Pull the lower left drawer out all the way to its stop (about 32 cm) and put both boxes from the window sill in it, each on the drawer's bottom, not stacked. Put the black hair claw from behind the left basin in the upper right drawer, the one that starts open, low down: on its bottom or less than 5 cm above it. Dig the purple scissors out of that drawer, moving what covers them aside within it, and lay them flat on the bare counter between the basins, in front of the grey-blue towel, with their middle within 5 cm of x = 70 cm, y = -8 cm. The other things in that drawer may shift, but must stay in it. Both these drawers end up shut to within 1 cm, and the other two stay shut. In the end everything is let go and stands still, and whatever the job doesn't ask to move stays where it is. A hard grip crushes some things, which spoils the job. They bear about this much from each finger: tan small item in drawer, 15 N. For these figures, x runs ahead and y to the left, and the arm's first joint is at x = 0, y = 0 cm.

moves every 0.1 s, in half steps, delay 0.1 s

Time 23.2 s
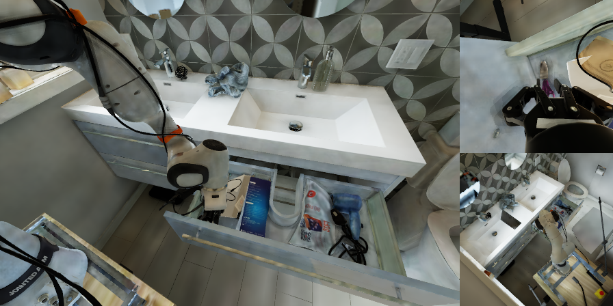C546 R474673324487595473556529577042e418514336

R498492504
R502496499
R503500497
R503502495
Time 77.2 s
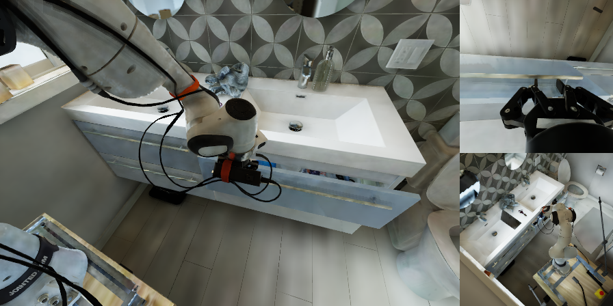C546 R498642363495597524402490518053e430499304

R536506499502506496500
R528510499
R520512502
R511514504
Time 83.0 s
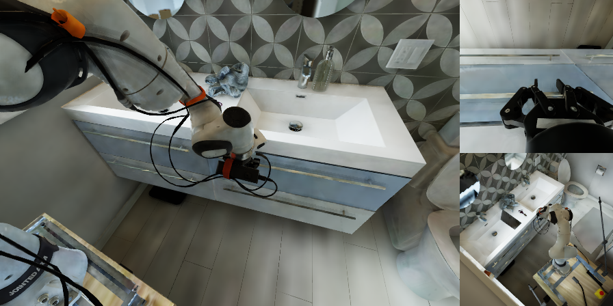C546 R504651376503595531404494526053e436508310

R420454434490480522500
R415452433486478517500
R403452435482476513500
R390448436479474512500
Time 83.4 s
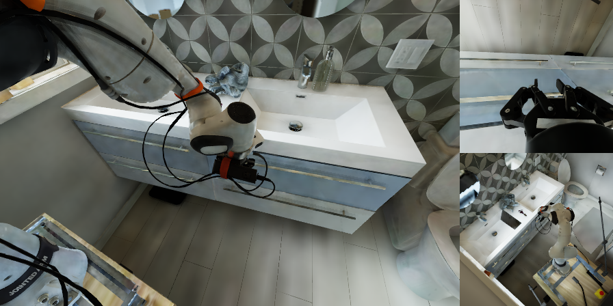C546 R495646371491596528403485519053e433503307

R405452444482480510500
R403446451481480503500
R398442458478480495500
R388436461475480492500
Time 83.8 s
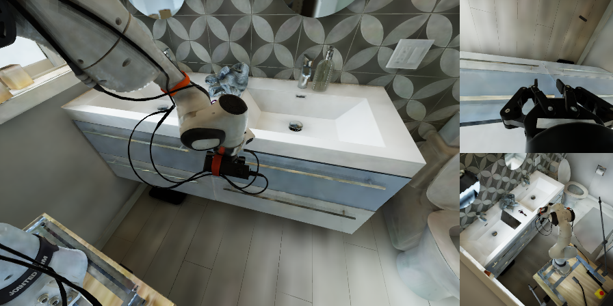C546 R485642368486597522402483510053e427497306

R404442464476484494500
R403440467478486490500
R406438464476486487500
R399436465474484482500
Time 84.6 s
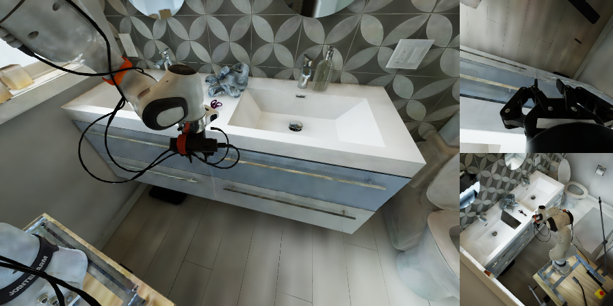C546 R462630370494600504400495495053e407485306

R423448465480488483500
R419444464480488483500
R419442461479488481500
R412438462476486478500
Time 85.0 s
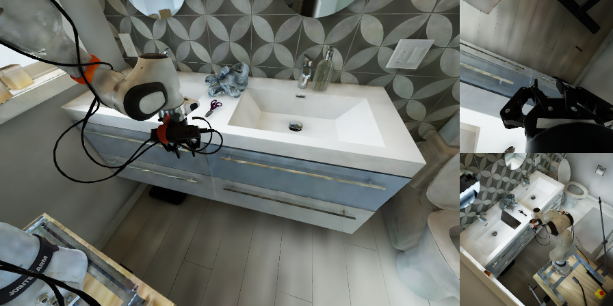C546 R452625371502600497401502487053e398481304

R426446463480490483500
R423448465480488480500
R423450465479486478500
R416450469479484476500
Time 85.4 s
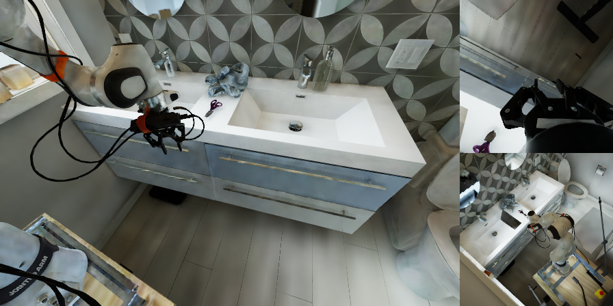C546 R440619372510599490402508480053e391478300

R433456468482488479500
R430462470485486476500
R433466470485484473500
R423470474484482472500
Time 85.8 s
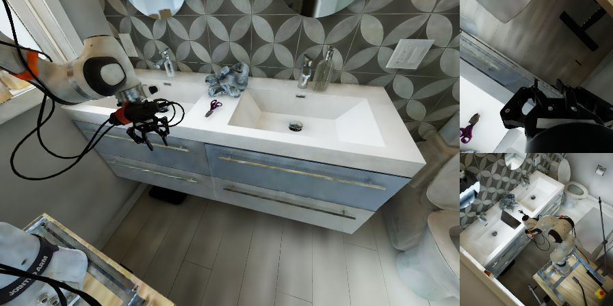C546 R428615374518597485405513471053e385477298

R440472472486486475500
R441480477491484474500
R445486481492482472500
R436492486493480470500
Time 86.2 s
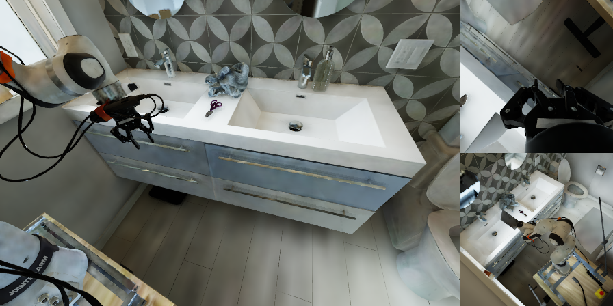C546 R416614376527595484410519461053e381476297

R450492482492484472500
R451502489495484473500
R454514495498482473500
R449526502499478472500
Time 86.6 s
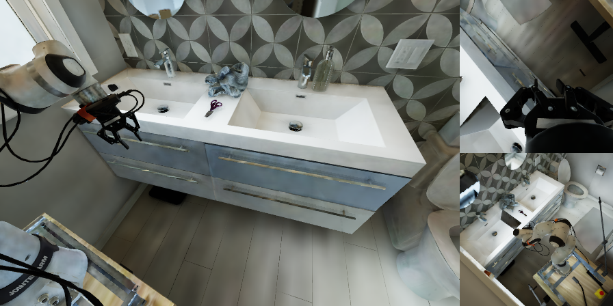C546 R404614378537592486416527452053e378477298

R461522497499484477500
R461530504502484477500
R463536513505482478500
R458544522508480475500
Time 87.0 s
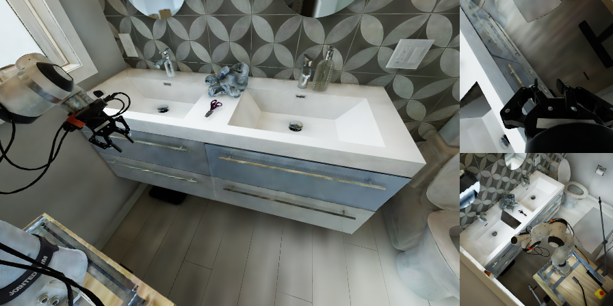C546 R395619380545589491424533444053e377478303

R467536517506484479500
R466542521507484481500
R468544527510482481500
R463550531512480480500
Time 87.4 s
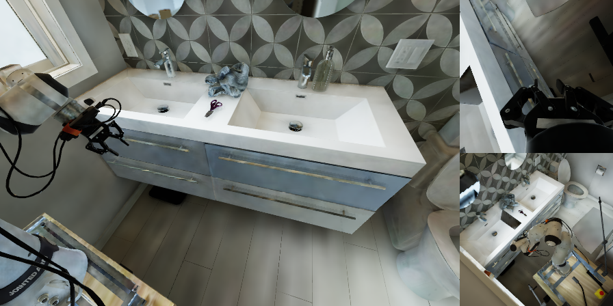C546 R386626383551586499432540438053e378481311

R472542526510484481500
R470544526510484481500
R468546533512482480500
R461552538515478477500
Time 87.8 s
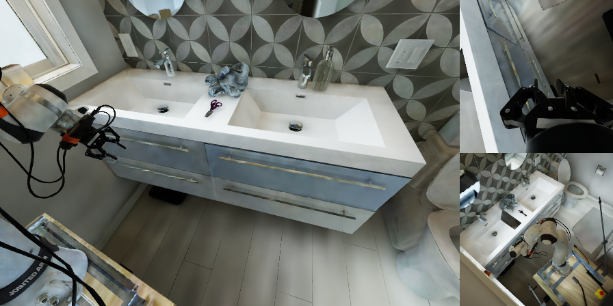C546 R378634387555583507440545434053e378486320

R472540532513482481500
R469544534514484483500
R468544540514482483500
R464550547516480481500
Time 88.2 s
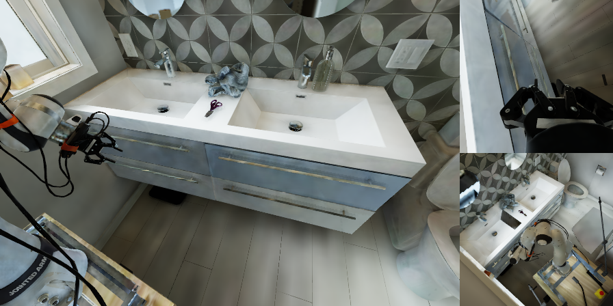C546 R370642391558580516449551431053e376492329

R473540539514484483500
R468542540514484486500
R464542544515482487500
R456546550518480487500
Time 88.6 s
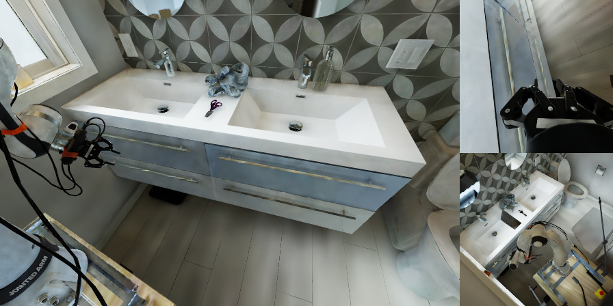C546 R363650395560576524458556429053e372500337

R468536543517484489500
R464538544515484490494
R459538548515484493494
R452540554518482493500
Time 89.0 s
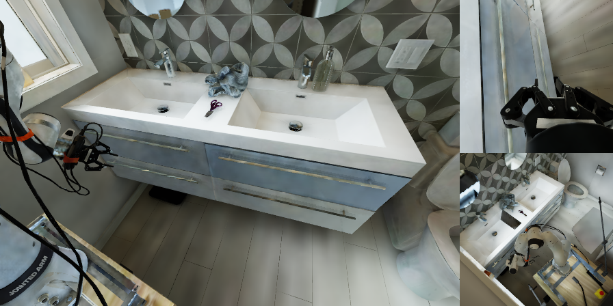C546 R355658399559574531465559428049e367507343

R464530547515486493500
R458534546516486494500
R453534550515486496500
R446538557516484497500
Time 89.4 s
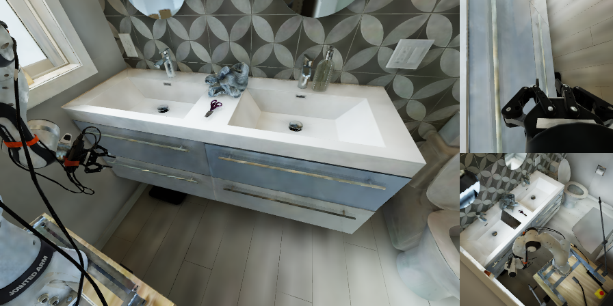C546 R347664403557573538470561427047e363515348

R458528549514488498500
R453530550514488498494
R450532553514488501494
R441536558515486503495
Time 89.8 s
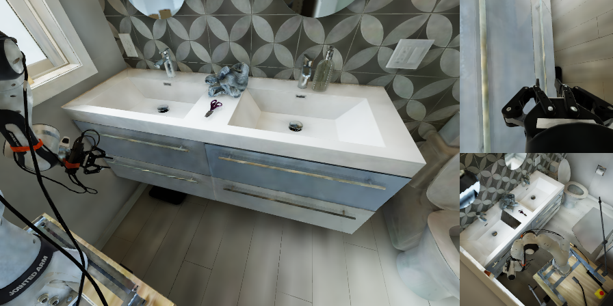C546 R338671408554573542473563427043e359522351

R452528549514488501500
R449532548513488502500
R443534551512488505500
R436538557512486505500
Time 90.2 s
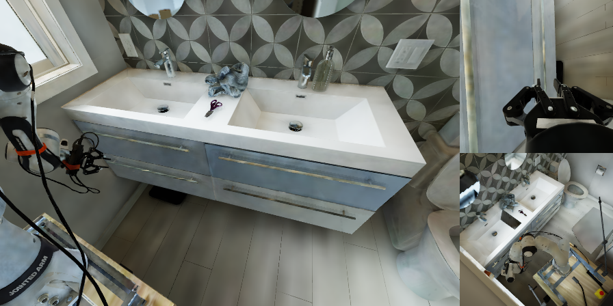C546 R330676413550573547475564428040e355530353

R446532551512488505500
R457536552511488504494
R467538551510488505494
R473536552510488505500
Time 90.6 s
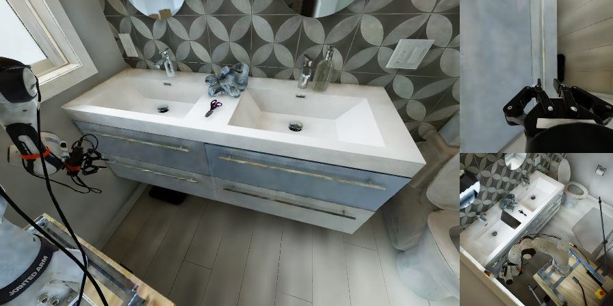C546 R322682418547573550476565428036e352537354

R477532551508488504500
R481526545507490502500
R484514537507490502500
R492510533507492499500
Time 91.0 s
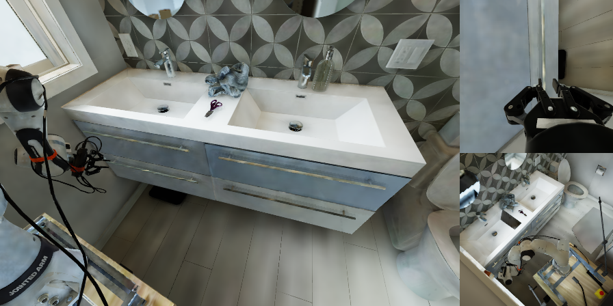C546 R319688423544573552475566429034e351544355

R497506531507492499500
R502506530506492498500
R503506529504492499500
R505506527504492499500
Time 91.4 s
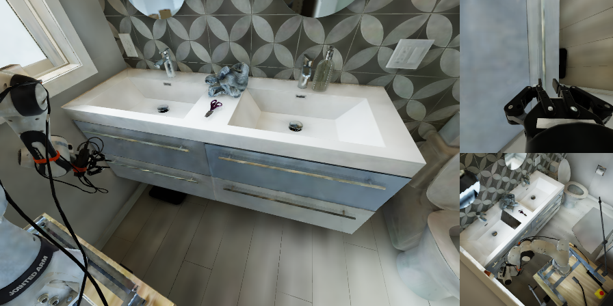C546 R319691425544573553475566429034e350547355

R505504527504492499500
R502500524504492499500
R500496521506492500500
R500492518507492499500
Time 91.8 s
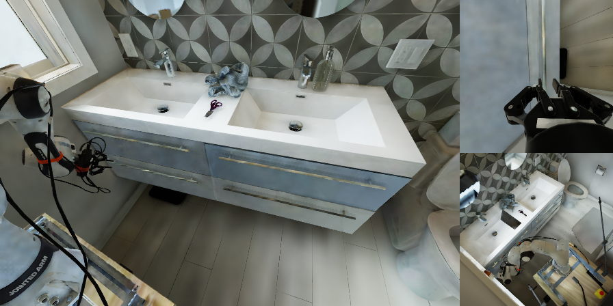C546 R320693426544573552475566429034e351549355

R500490516506492498500
R500490516506492498500
R500490516504492499500
R500490513504494499500
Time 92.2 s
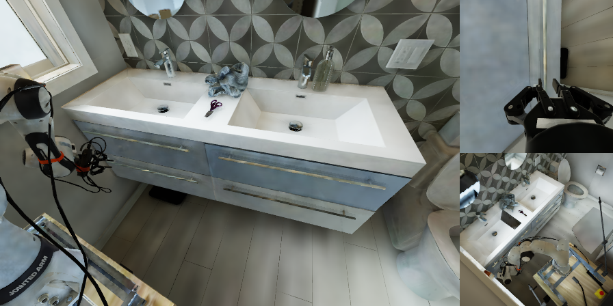C546 R319693427543573554477566429034e351549355

R501492507
R500492503
R498494501
R500494500
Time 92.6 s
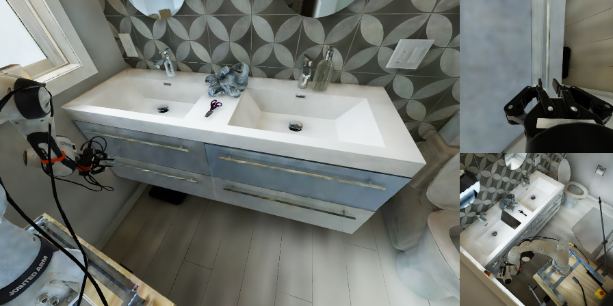C546 R320692428542572555479567429034e351549355

R500494500
R502494499
R502494499
R502496499
R502498496
R502498496
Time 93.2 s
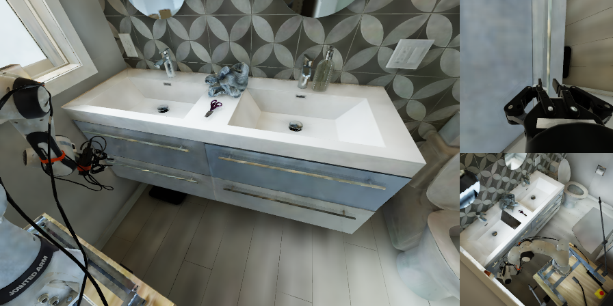C546 R319692429542571556478568430034e350549355

R503500495
R503498495
R502498496
hold
hold
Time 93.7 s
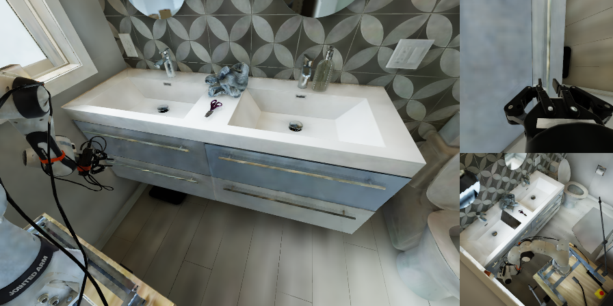C546 R319692428542572556478568430034e350549355

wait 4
R511518507
R519532513
R519538516
R517544517
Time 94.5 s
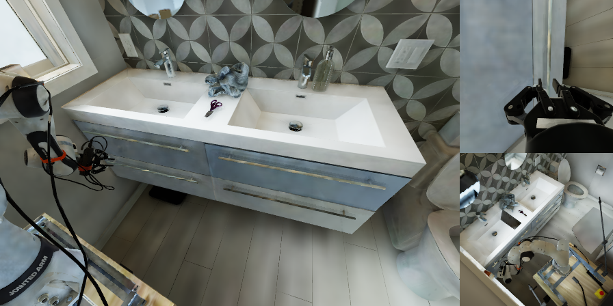C546 R321692429542571556479568430034e351549355

R510548521501498502500
R507548523
R505546522
R503540521
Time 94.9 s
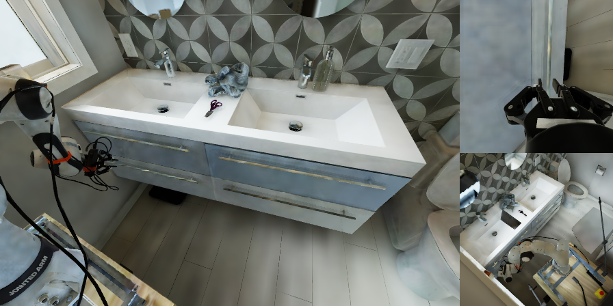C546 R324695430542571556479568429034e351551356

R500538521
R500536521
R501536523
R503536521
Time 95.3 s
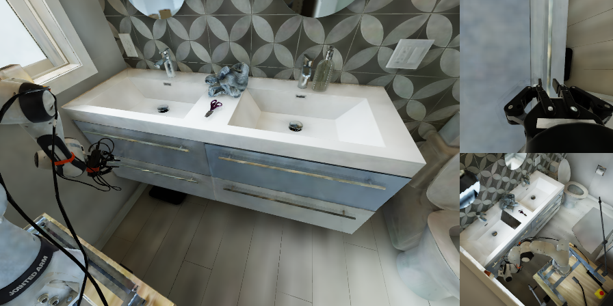C546 R325698431542571556479568430034e351553356

R500532518
R497528515
R495526512
R496524511
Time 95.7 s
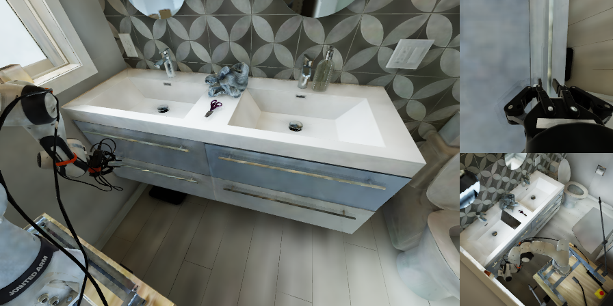C546 R326699433542571556479568430034e351555356

R496520508
R498514507
R498508504
R497502503
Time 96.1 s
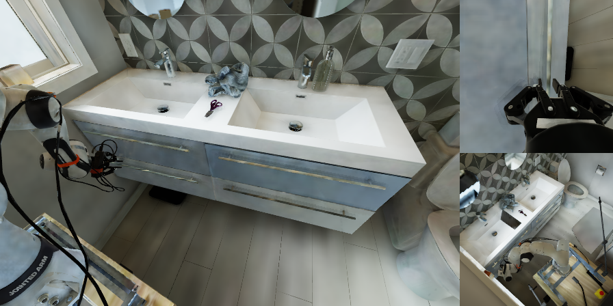C546 R326702434542571557479568430034e351558356

hold
R500496500
R502496499
R503496500
